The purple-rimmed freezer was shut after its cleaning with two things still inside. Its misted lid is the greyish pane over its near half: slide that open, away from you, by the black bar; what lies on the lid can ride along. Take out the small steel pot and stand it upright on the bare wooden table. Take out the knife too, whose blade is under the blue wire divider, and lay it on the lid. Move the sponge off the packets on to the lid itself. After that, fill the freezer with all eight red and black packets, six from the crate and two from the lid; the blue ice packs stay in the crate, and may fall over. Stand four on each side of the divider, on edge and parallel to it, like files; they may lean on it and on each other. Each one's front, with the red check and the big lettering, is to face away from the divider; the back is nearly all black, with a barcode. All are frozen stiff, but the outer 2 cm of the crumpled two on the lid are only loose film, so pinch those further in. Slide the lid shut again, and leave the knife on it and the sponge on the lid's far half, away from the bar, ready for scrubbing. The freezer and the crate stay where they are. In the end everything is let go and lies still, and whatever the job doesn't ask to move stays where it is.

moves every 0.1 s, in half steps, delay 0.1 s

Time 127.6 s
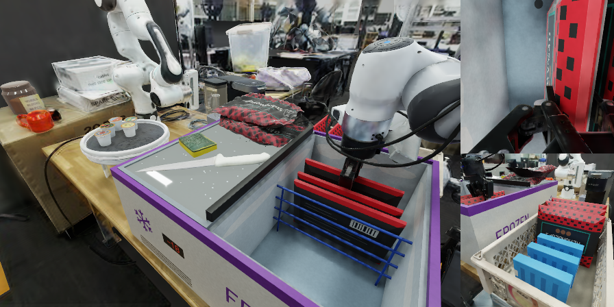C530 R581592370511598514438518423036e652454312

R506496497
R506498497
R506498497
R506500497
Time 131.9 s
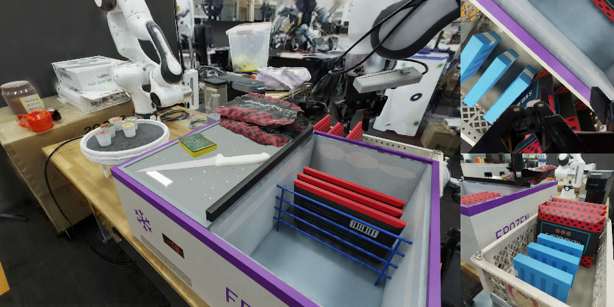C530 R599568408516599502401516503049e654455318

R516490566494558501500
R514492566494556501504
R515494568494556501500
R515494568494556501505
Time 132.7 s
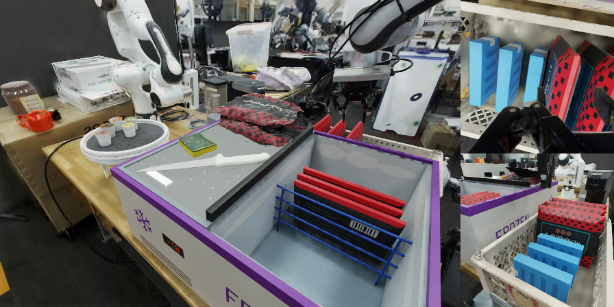C530 R608571430514599495416515553055e643461330

R503514536492526501500
R493504520494518503500
R490500510494512503500
R487500505494508503500
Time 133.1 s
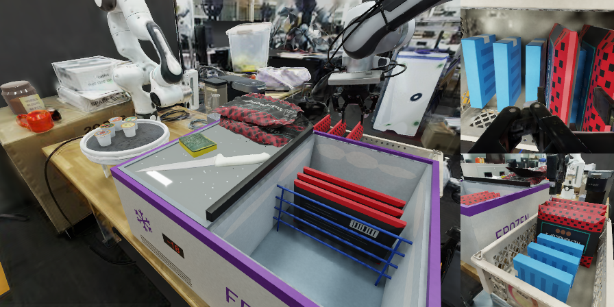C530 R611575436515599493422516560055e640465335

R488500502495506505500
R490500502495504505500
R491502504495504505500
R489502506495504505500
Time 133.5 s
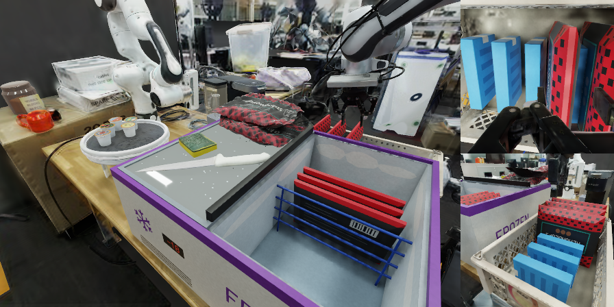C530 R612577436515599492423517562055e639466336

R489502506495502505500
R487500505495502507500
R484494503497500507500
R482490501497500507500
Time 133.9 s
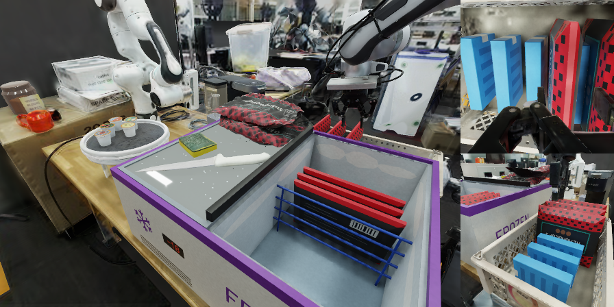C530 R613579437516598491424518563055e638467338

R480488500497500507500
R480486500497500507500
R481488497497500507500
R485488497497498507500
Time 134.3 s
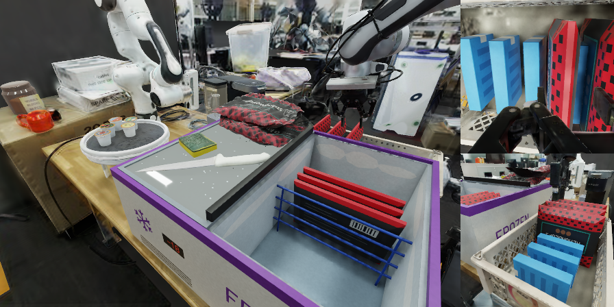C530 R612578438514599491424516563055e638467338

R491492494497498505500
R495494493
R499496492
R499498494
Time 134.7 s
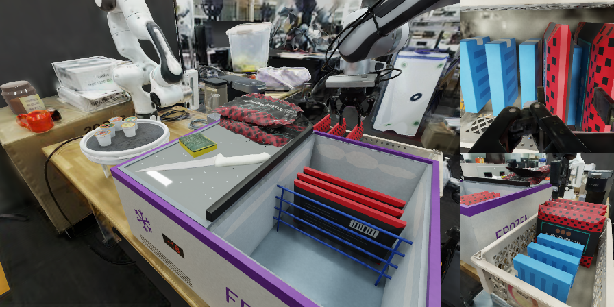C530 R611577438513599491424516563055e638467338

R501498496
hold
hold
hold
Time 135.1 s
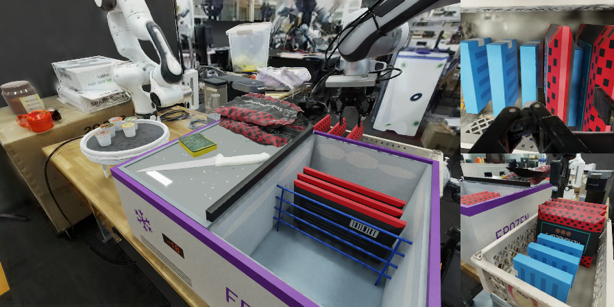C530 R611577438512599490423516562055e638467338

hold
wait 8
R516522511
R531544525
R541566533
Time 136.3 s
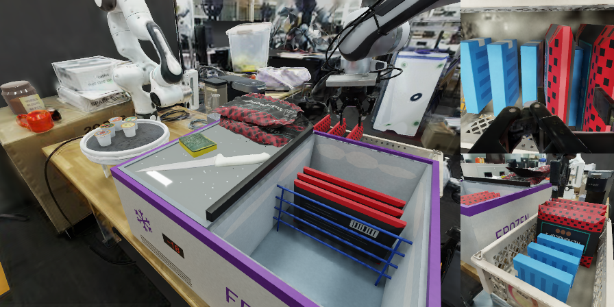C530 R612578438512599489423516562055e638468339

R540580537
R531582537
R520572533
R511560528
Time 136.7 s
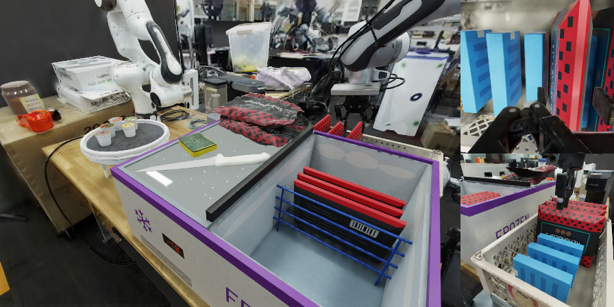C530 R619587441512599488424517562055e637470343

R507548525
R504540524
R504536522
R504534522
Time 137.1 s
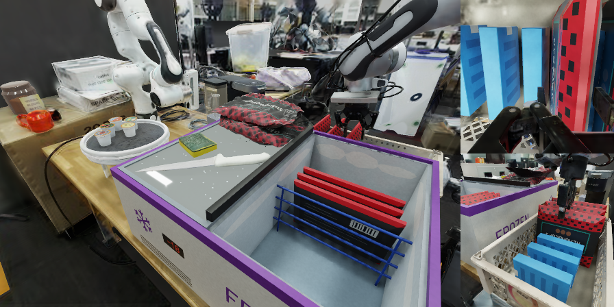C530 R620592442512599488424517562055e636473345

R501532518
R501532516
R501534514
R501530514
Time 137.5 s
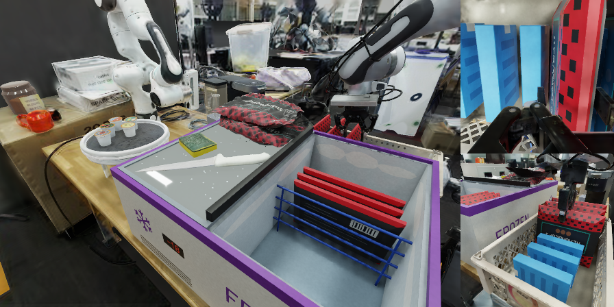C530 R620595442512599488424517562055e636474346

R501524514
R501518514
R499514514
R499514514
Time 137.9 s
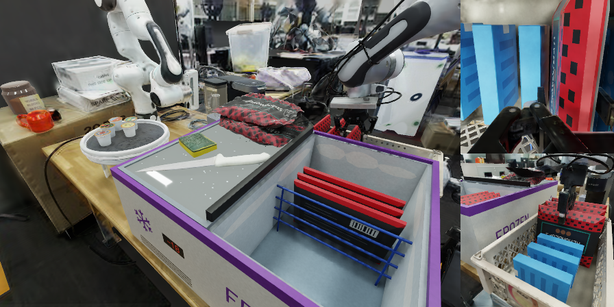C530 R620596442512599488424517562055e635474347

R500512512504498499460
R500512512504498499460
R500512510502498500460
R499508504500500500460
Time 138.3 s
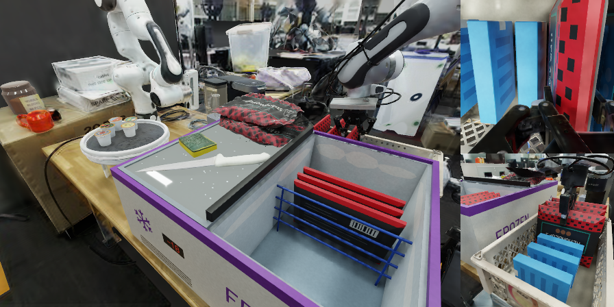C530 R620597444512599490423516562036e635475347

R500504502500500500464
R500504502500500500464
R500504502500500500464
R500504502
R500504502
R500504502
R500504502
R500504502
R500504502
R500504502
R500504502
R500504502
R500504502
R500504502
R500504502
R497474507
R492444510
R486396515
R481348518
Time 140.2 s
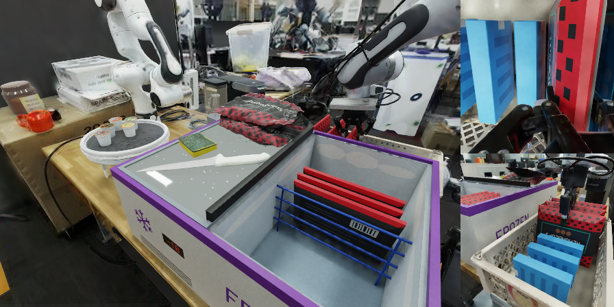C530 R620597444512599489423516562036e635474347

R483354517
R481326516504496499490
R486356511504496499490
R485336509504494497490
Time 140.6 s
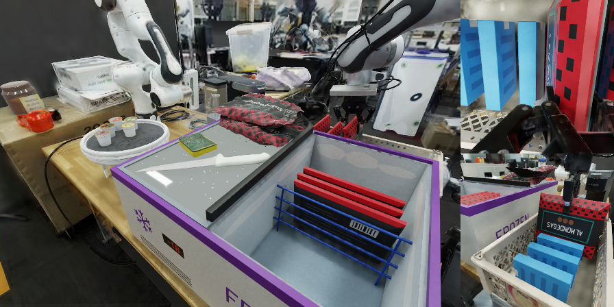C530 R618583446511599488422516561036e637472345

R491326494504480497490
R494350491506480497490
R500342478504470497490
R504344457501460496490
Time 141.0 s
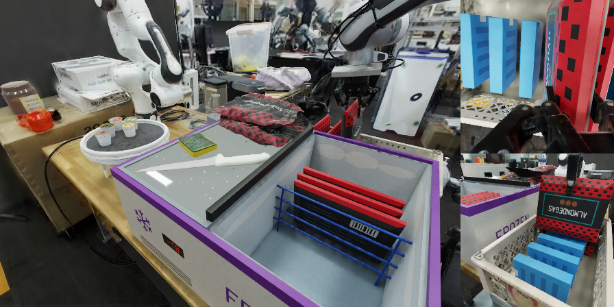C530 R615568446512599491417515553036e640468341

R509342441501452496490
R511370449501464496490
R506374436501464496490
R502378424501458496490
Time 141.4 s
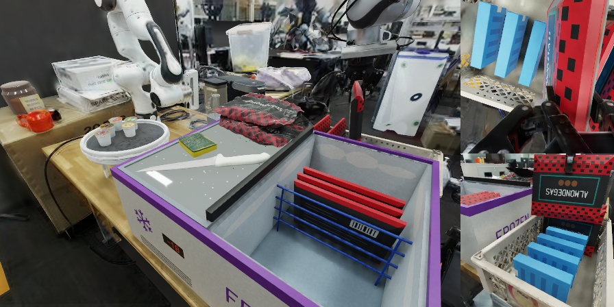C530 R613554442514599494407515535036e644463334

R496372411501450496490
R490364402502446498490
R489366396502444498490
R492370394502444498490
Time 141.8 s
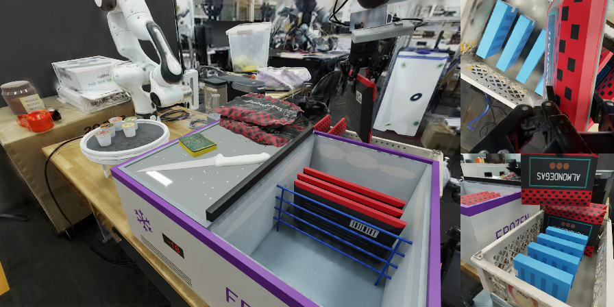C530 R608542432516599497402516509036e649458326

R495388395502446498490
R495402395504448497490
R505424418504462497490
R503436416506462497490
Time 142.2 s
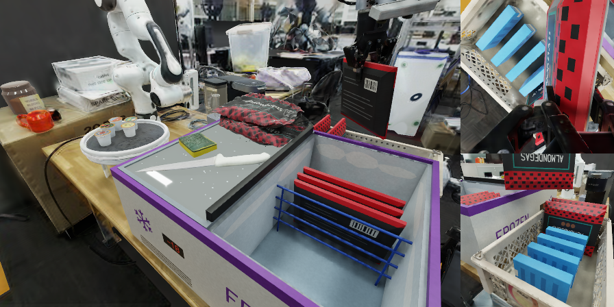C530 R602532419515599501403515483036e657454318

R502442414506460497490
R504448426506464497490
R499450419506464497490
R496454415506460497490
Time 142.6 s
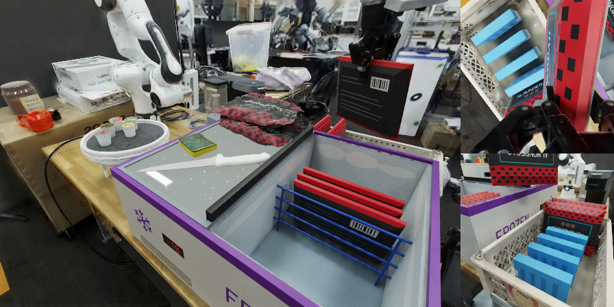C530 R599530408515599503408515465036e662453312

R498458425508464499490
R496460421508462499490
R493462420508460500490
R495462430510464500490
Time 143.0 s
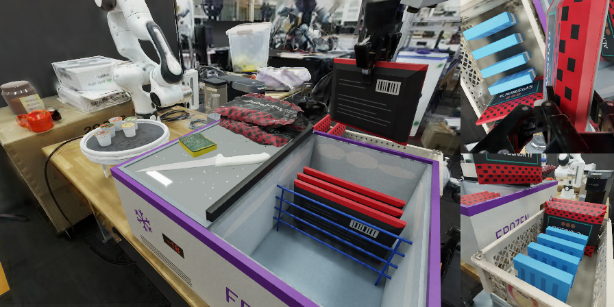C530 R594530397515599505417515447036e667452308

R492466426511462502490
R490468425511460502490
R492468434511464502490
R495492442511468502490
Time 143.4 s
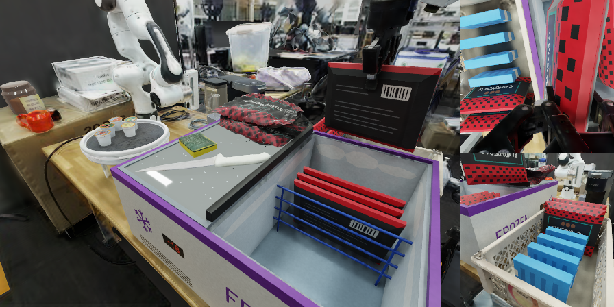C530 R589530385514599507428515432036e672452304

R499514451511472502490
R503524463511476502490e541504470
R510538478511484502490e532502476
R515546491511490502490
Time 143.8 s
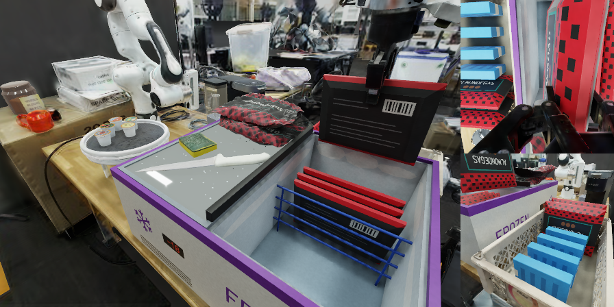C530 R586539377512599509437515424036e674452302

R516542501511494502490
R520546508511496502490
R516550511511498502490
R513546514511500502490
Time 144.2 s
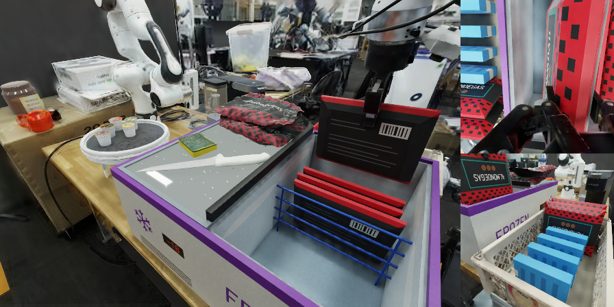C530 R587551375511599510439515422036e673452302

R511550514510500500490
R509554515510502500490
R507548517510502500490
R505552517508504500490
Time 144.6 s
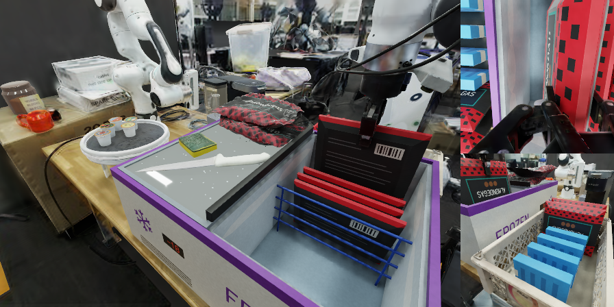C530 R588564375512599510440515421036e670452304

R505556517509504502490
R503550518511504502490
R505552517511504502490
R503548516510504500490
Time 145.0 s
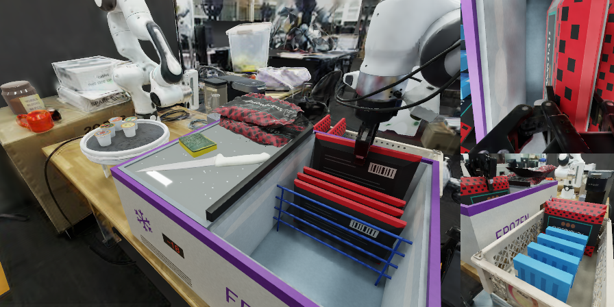C530 R588577375511599510440515421036e664452307

R503542516508504500490
R501526516508504500490
R501516518509504502490
R499506518509504502490
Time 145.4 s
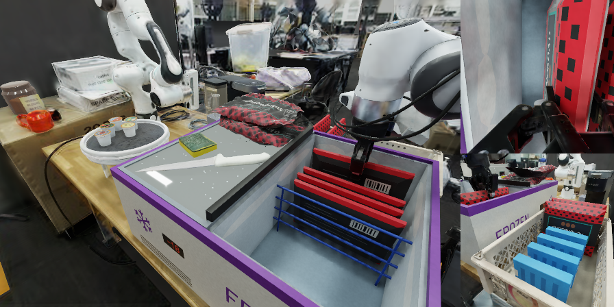C530 R588587375512599510440515421036e658453310

R499500518511504502490
R501496516511504502490
R501492516509504502490
R501486516509504502490
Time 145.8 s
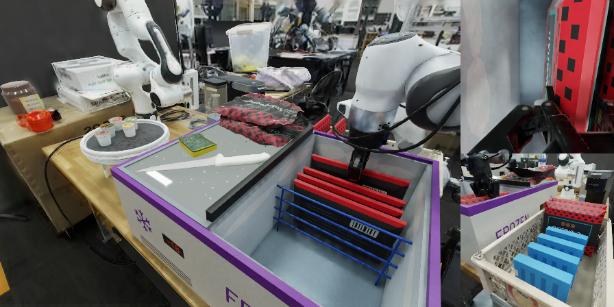C530 R588592375512599510440515421036e655453312

R501484516509504502490
R501488514509504502490
R501492514509504502490
R501494514508504500490
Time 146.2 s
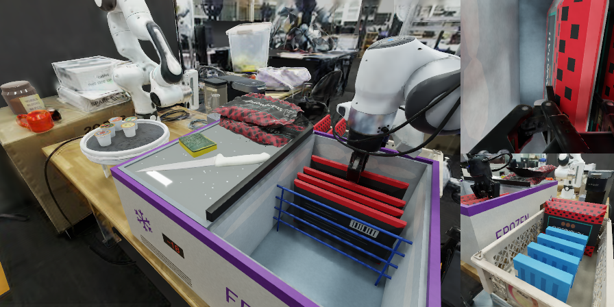C530 R588593376511599511440515421037e654454313

R501492514508504500490
R500490512506504501490
R500488512506504501490
R500488512506504501490
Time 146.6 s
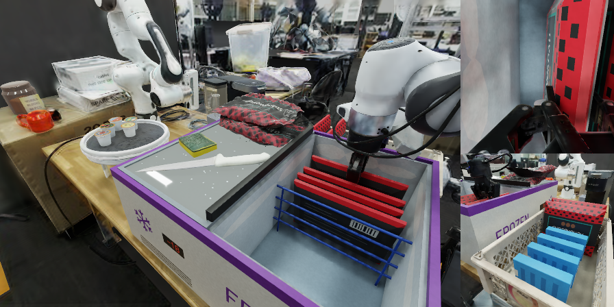C530 R588593376511599511440516422036e653454313

R500488512506504501490
R500488512506502501490
R500488510
R499488506
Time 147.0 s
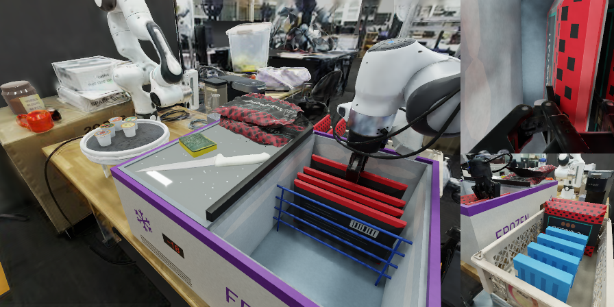C530 R589593377512598513439517423036e653454313

R498488500
R497488496
R495488497
R497488496
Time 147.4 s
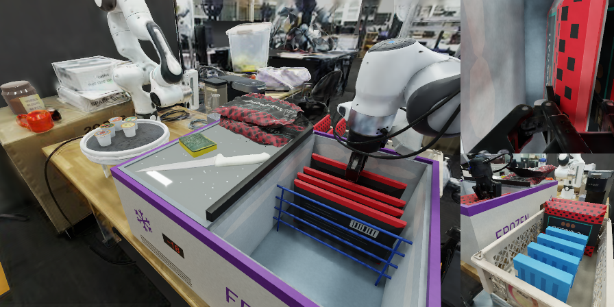C530 R588593377512598513439518423036e654454313

R500490498
R502492500
R504496499
R506498497
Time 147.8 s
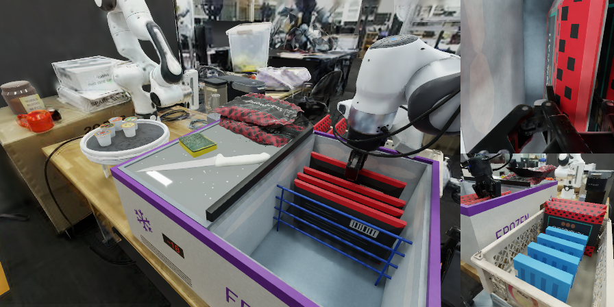C530 R588591378510598514439517423036e654453313

R506500497
R505502495
R503502495
hold
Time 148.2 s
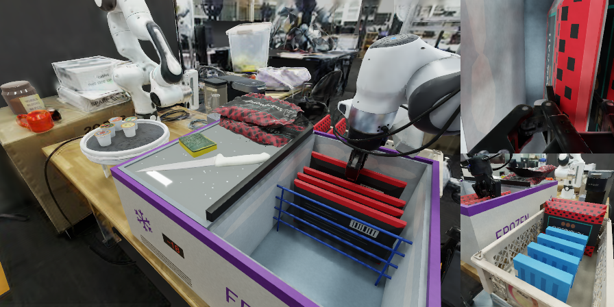C530 R588591377511598514439518423036e654453312

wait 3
R500510500
R500518500
R500518500500500500514
R498516502500500502513
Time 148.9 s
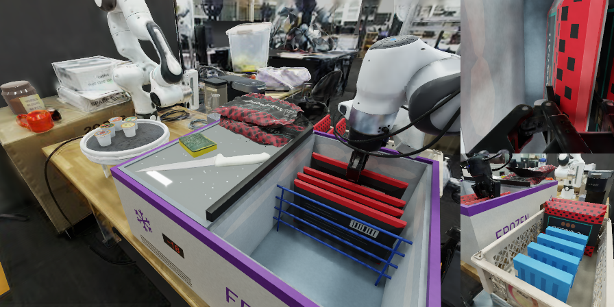C530 R589592377512598513439518423036e655453312

R495514505500500502513
R495514505500500502506
R498520502
R500522502
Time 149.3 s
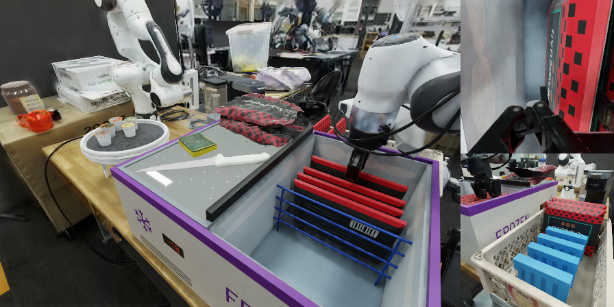C530 R588591377511598514439517423049e655453312

R500524502
R500522502
R502520502
R504516501
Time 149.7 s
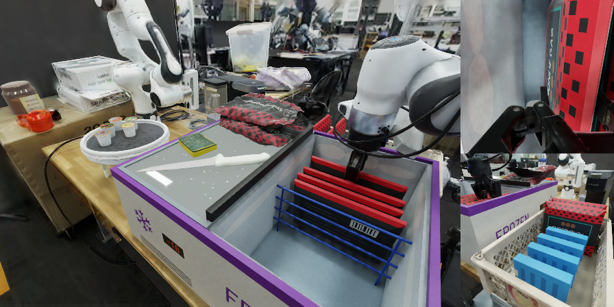C530 R588593377510598514439517422049e654454313

R504508501
R502480498
R497454493
R496422491
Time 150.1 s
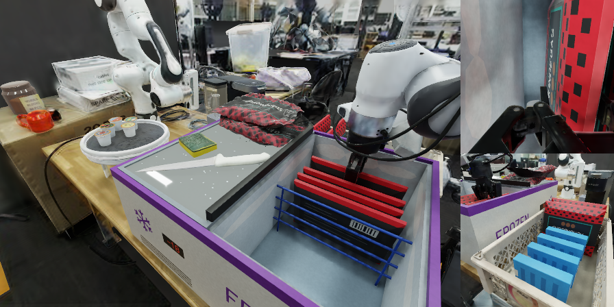C530 R588593377511598514439517423049e654453312

R496390489
R498362498498494500500
R501346508496486501500
R510378531492472501500
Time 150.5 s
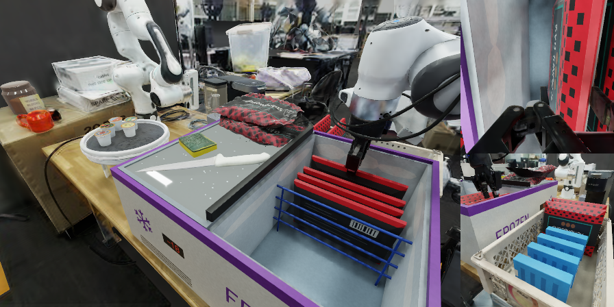C530 R587579379511598515440518422049e660452310

R518416552488460502500
R525454567484452501500
R526476576484448501500
R521482580484446501500
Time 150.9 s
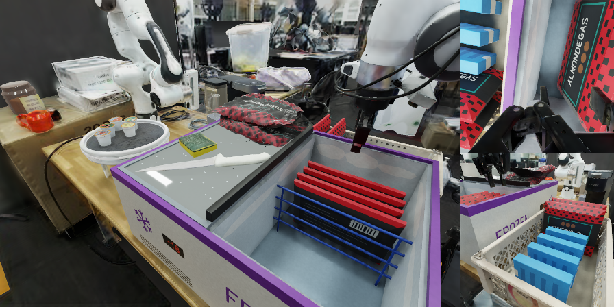C530 R591570389506599513457514411049e665452309

R513484583484444501500
R510486586484444501500
R508486588486442501500
R508486588486442499500
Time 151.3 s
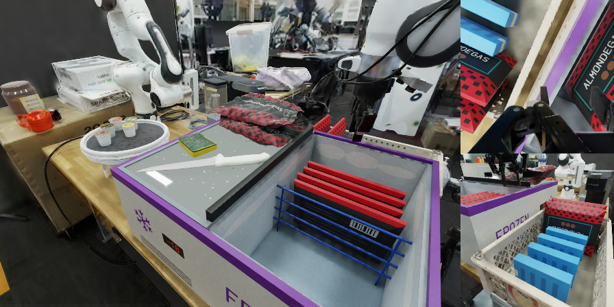C530 R595569403502600508482509402049e662453313

R506486588484442499500
R504486589484444499500
R505488591484444499500
R503490591484442499500
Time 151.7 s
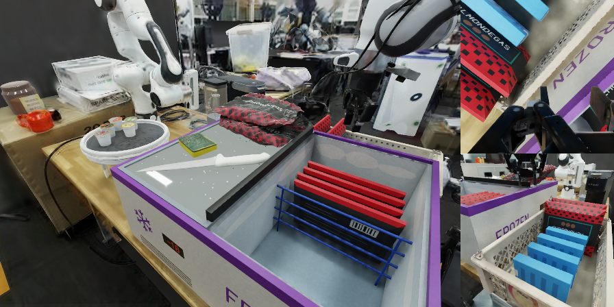C530 R599568416501600503508503400049e654455320

R503490591483442497500
R501492591485442497500
R499492594485442497500
R497492594485442497505
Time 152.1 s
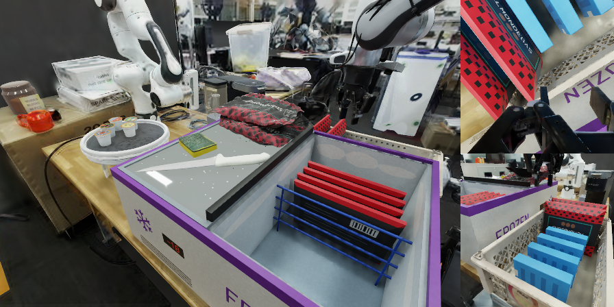C530 R603569430504600499535497406049e646460328

R495492594483442497500
R493494593483442497505
R491494591483444497500
R482494564486458499500
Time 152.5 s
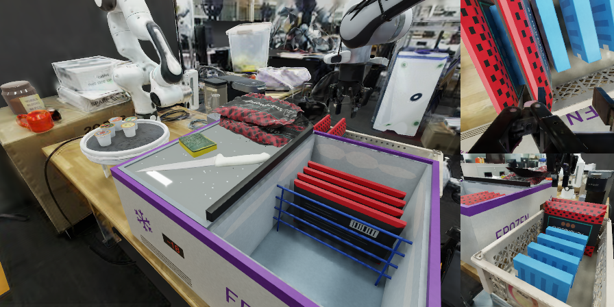C530 R607569444509599495558490419055e639467338

R480500557488464500500
R479504549488466502500
R480504544489468504500
R480500536489472504500
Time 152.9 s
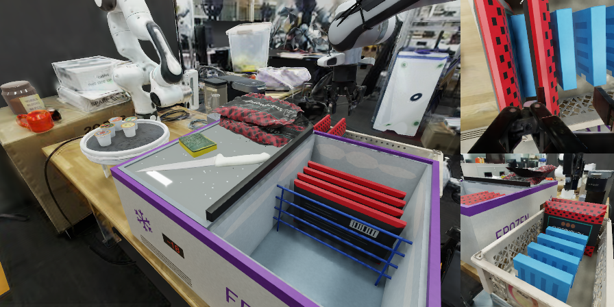C530 R608572453514599493570486430055e635474346

R478504524491480506500
R474504513491486506500
R472504503493490507500
R471502497493492507500
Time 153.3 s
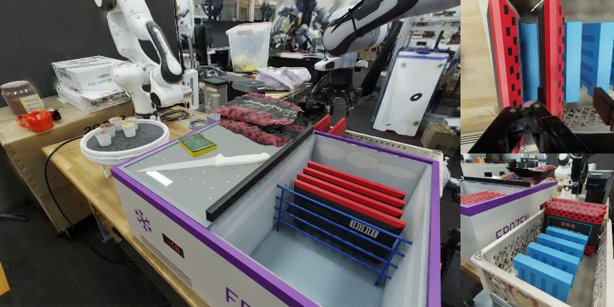C530 R609576457515599492574483435055e633478350

R473500497493492507500
R473500497494492509500
R473500499496494509500
R473496499496494509500
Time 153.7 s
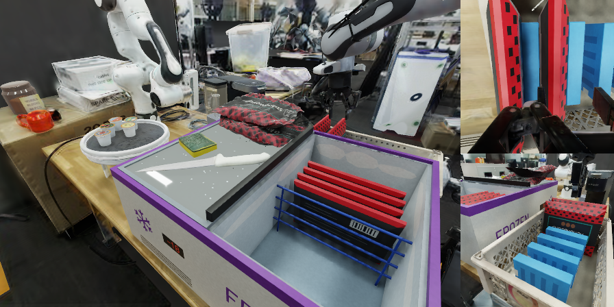C530 R609578456516598491575482436055e633480352

R471490499496494509500
R470486502498494511500
R472484501498496511500
R471482499498496511500
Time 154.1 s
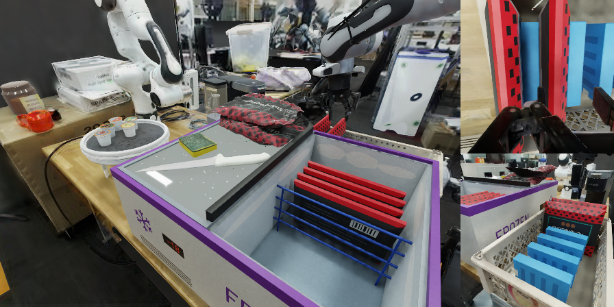C530 R609579456516598491575482436055e633481352

R471482499498496511500
R477484498498496509500
R485488497497496505500
R495492493
